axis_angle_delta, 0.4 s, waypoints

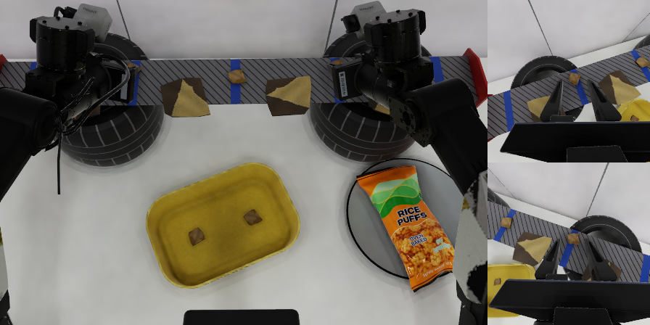R 484 -156 203, 73 28 -63, 35 -94 0, 47. L 471 203 209, 76 -22 -61, -28 -96 1, 48. Camera 5 -2 851, 42 1 -91, 1 -100 0

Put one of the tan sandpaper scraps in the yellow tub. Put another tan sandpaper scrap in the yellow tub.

right position: 1.5 0.6 -4.1; rotation: -0.34 0.94 0.02 1.0; gripper: 4.2
left position: 1.7 -0.4 -4.5; rotation: 0.28 0.95 0.13 1.5; gripper: 4.4
